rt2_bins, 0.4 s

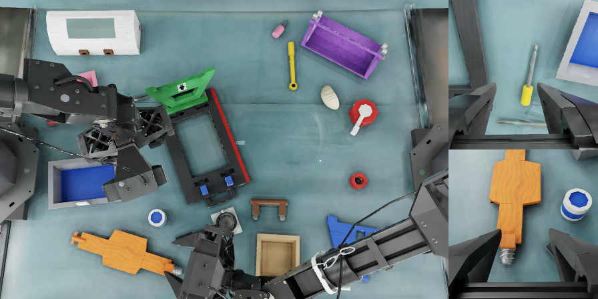R -165 90 46, 21 81 -54, 97 -25 1, 48. L 36 161 86, 0 0 -100, -35 94 0, 42. Camera -155 2 783, 26 0 -97, 1 -100 0

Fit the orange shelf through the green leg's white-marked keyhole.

0 122 134 124 135 130 121 66 128 128 128 128 128 128 85
